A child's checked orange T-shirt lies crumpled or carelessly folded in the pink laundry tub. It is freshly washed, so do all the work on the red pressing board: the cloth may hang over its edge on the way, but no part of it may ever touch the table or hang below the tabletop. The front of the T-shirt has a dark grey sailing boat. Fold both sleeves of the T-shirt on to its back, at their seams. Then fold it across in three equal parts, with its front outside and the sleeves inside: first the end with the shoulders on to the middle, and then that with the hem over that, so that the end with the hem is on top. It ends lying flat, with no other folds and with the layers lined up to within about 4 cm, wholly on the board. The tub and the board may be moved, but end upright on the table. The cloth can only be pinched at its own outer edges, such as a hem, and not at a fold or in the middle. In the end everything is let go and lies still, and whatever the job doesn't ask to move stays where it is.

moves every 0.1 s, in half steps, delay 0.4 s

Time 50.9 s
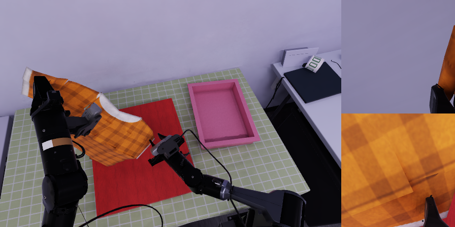C559 R487685335442532575577492563033 L434589326465474590443582501011

R492504510502502498468
R494502507500502498483
R497500505500502500490
R497500505500502500490
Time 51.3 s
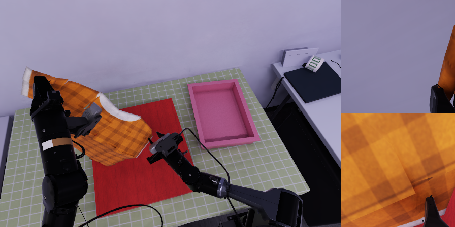C559 R486686336442532575577491563018 L434589326465474590443582501011

R499502506500502500490
R499502504
hold
hold
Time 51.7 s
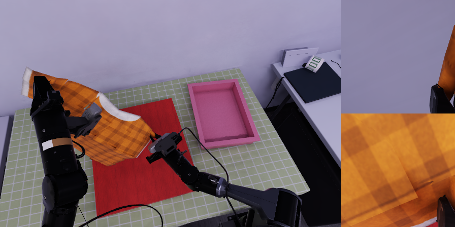C559 R486686337442532575577491563012 L434589326465474590443582501011

hold
hold
R509480506505508495490 L493494503503502495490
R516460512508514492490 L488488508506502491490
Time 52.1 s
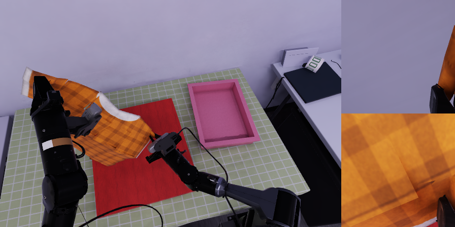C559 R485686337443532575577491563012 L434589326465474590443582501011

R525440516512518484490 L483484511509504486490
R531432517513520480490 L482482514512506484490
R531434515513518478490 L486482515514508485490
R533434516512516474490 L486486515512508482490
R533434516511516470490 L486490515512510482490
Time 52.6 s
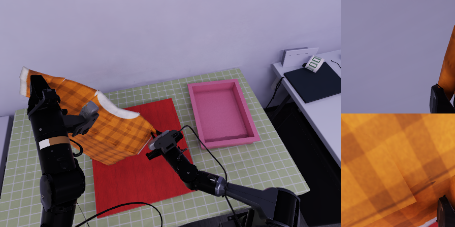C559 R488680340449530581582486556012 L431588326463474589447585502011

R530440513509512469490 L487494513510510482490
R528440512507510467490 L487498513509510479490
R528438514508510463490 L486504515507510477490
R526444514507508467490 L489506514506510481490
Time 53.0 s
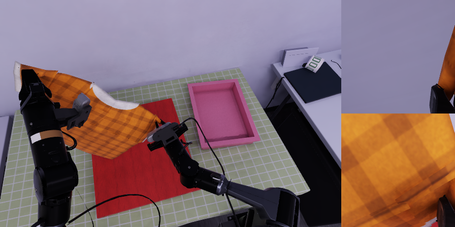C559 R493667344462528588585472545012 L427586329462473589455589508011

R527442516508506465490 L488512516505510479490
R527438518511504461490 L490518518503510476490
R523446517510504465490 L492520517503510478490
R525442518512502464490 L494528519501510476490
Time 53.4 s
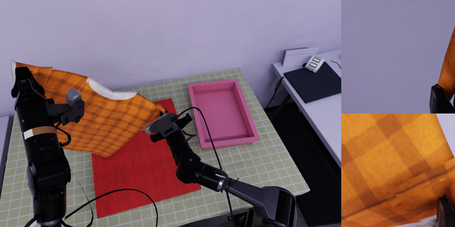C559 R498656347475529592581454537012 L424587331462475589466593512011

R526436520513502462490 L493536521500512473490
R519450517511502470490 L493526511501510478490
R523448517514502464490 L492528506500510473490
R524444522517502461490 L492536508499510469490
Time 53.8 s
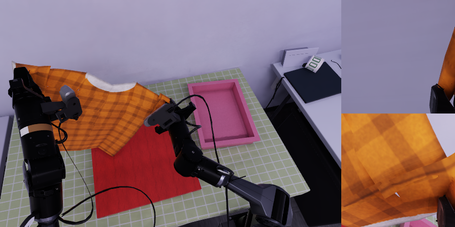C559 R502646350483527595572438531012 L421591334462480590478597513011

R527434527521502453490 L491548512497510467490
R529430527523504452490 L492558517496510464490
R525438524522504456490 L496560518495510466490
R518450520521502462490 L501556515494510470490
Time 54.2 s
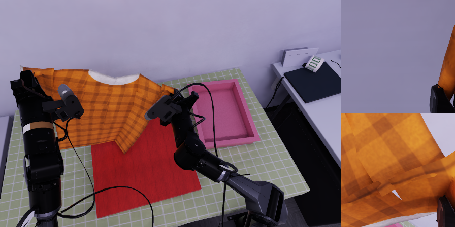C559 R506636353489523597559423525012 L418598337463488592493599510011

R513460517517502469490 L502544509497508475490
R504472511513500480490 L503522503500506484490
R500474508512498484490 L504514501503506486490
R498476508509496488490 L504514499503506488490
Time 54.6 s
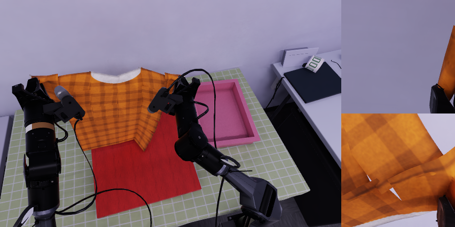C559 R510627357495514599538409515012 L416609341465500594511599504011

R499478506509496488490 L506516501501504488490
R497478505508496490490 L506514501500504490490
R495482505508496492490 L506512499502504490490
R495484503508496494490 L504508499502504492490
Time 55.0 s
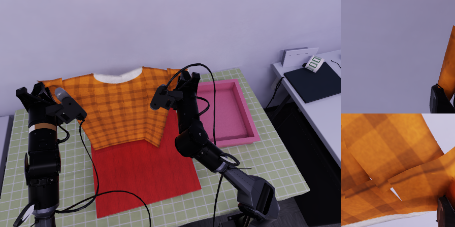C559 R512624359498510599529405510012 L416614342467504594519598502011

R495484503508496494490 L504506499502504492490
R495484503508496494490 L504504499504504493490
R495484503508496494490 L504506499504504493490
R496484501505496495490 L505502497503502495490
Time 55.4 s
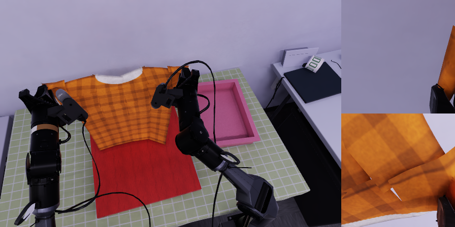C559 R512622360498509600524403509012 L416618343468507594523597500011

R496486501505496497490 L503496495503502495490
R496488499504496499490 L504492493
R496490499 L504492493
R494492499 L504492493
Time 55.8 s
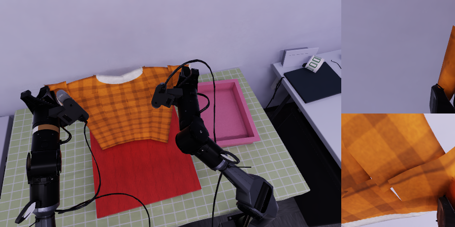C559 R512622361498507600521403508012 L416620343469509595525597499011

R494492499 L502492492
R496494499 L501492494
R498496500 L502496498
hold
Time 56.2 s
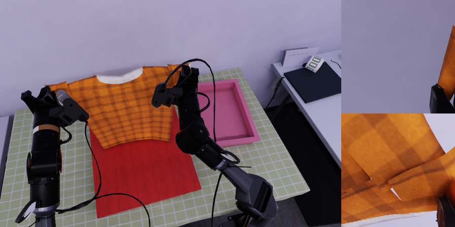C559 R512621361498506600521402507012 L416619343469509595526597500011

hold
hold
hold
hold
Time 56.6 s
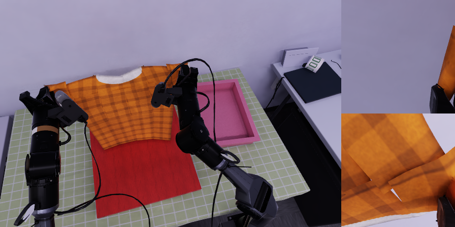C559 R512620361497505600520402506012 L416618343470508595527596501011

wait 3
R512492445502494498490 L511490441496502501490
R523482390504488499490 L522482382492502500490
R534468340514476501490 L534472329490506500490
R545456319521470505490 L542466304490512498490
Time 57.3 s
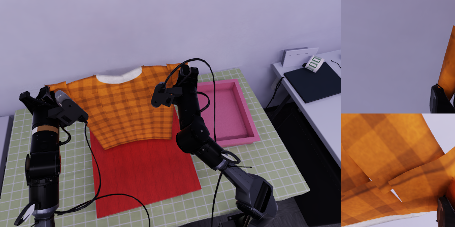C559 R512620361497505600521402506012 L417619343470508595527596501011

R548456330529462507490 L538474312492518498490
R543462346531458507490 L537484328491522496490
R530486392521466509490 L529508379486520497490
R520504429510474508490 L521524423482516496490
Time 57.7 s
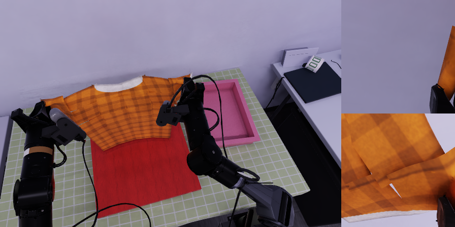C559 R515617339484500599518402503012 L421612319473510596528596498011

R510576476486486499490 L510584474468508497490
R501636504468494489490 L505640507455502498490
R495672540450510485490 L495674550447496498490
R491682566442524485490 L487680577445494498490
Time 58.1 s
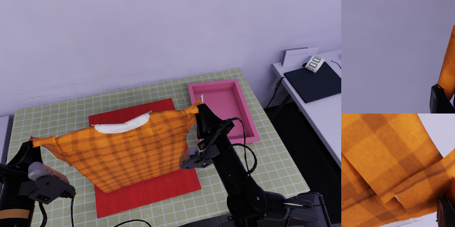C559 R521612318462486592523403495012 L426609294483513598530595493011

R489674596440538483490 L478668608449494497490
R480670614443546479490 L472658635452494495490
R474664623448540478490 L471652647457498492490
R474654625453534481490 L469650647461500493490
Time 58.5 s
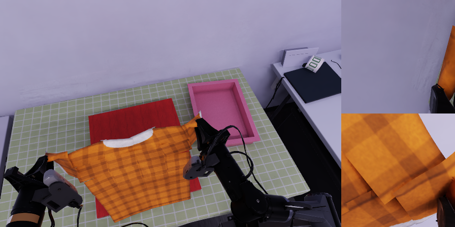C559 R521634322464508593517403515012 L425632298482536592533590471011

R472644627460522485490 L470648643465502492490
R470636626464512488490 L472638635469502493490
R468632622467504491490 L473632629473502494490
R469630618471502493490 L474626625475500494490
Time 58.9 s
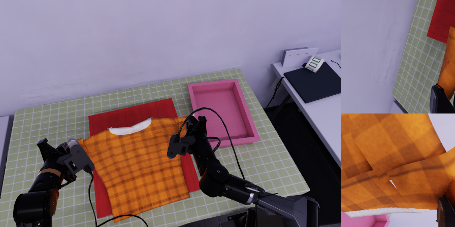C559 R517661342490540591512409541012 L420659322482560578537577449011

R470624614475500494490 L473618621480500498490
R471618612477500495490 L474612617482498498490
R472610606479500493490 L473606613485498501490
R473602601483502494490 L474600609489496502490
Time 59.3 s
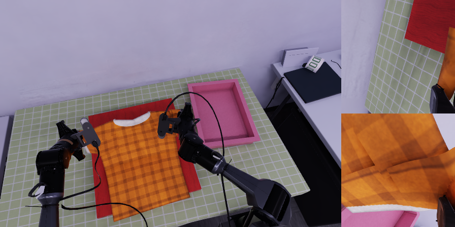C559 R512683363499557582509418557012 L416683344485574566541565436011

R476596597485502495490 L473594603493494503490
R477594595487502495490 L474590599495494505490
R481590586491502494490 L475586591496494507490
R486590579491504494490 L477584585496496507490
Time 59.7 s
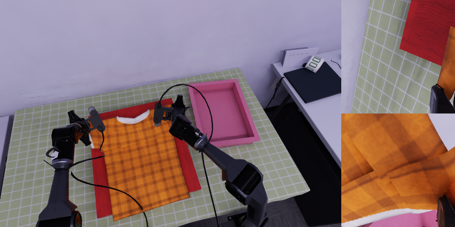C559 R508702382502567574507426567012 L412702363485580558543558431011

R489586567493502494490 L483580574496496507490
R490584561493500494490 L487580565496496507490
R494572546495500497490 L494570546496498507490
R497560532 L495560532495498505490
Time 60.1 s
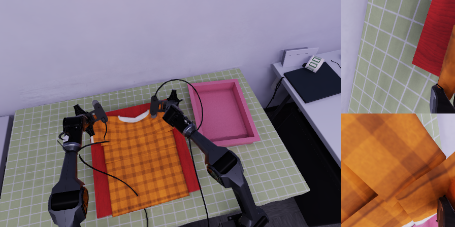C559 R504717399504570571507429570012 L407717379480580556544558432011

R501536515 L499542514495498503490
R500526500 L509536504492500500490
R500526492492500498490 L512536494490500498490
R500526490492500498490 L514536493490502498490
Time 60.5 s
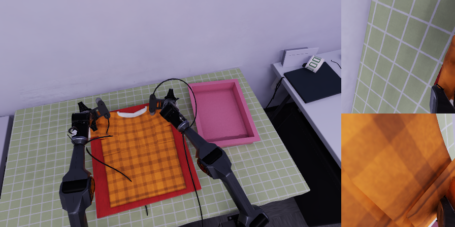C559 R502728408504570571505429570012 L403727389475578557542562434011

R500526490492500498490 L514536491488502497490
R498526489492500498490 L514536491488502497490
R496524489492500498490 L512534490490502498490
R496522489494500499490 L512532492490502498490
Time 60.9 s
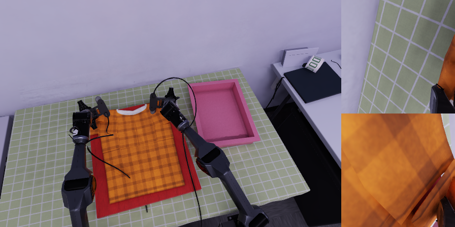C559 R502728410504570572505428570012 L403727390474577558542563435011

R498520491 L512530492492502498490
R499518494 L514528493492502498490
R497516495 L512526494492500498490
R497516495 L513526495493500496490
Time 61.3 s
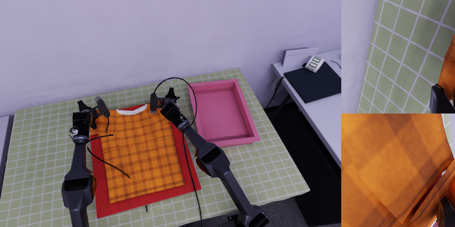C559 R503729410504570571505429570012 L402727390474577558542563435011

R497516495 L513524495493500496490
R499514496 L513522497495500497490
R497514495 L513522497
R497514495 L513522497
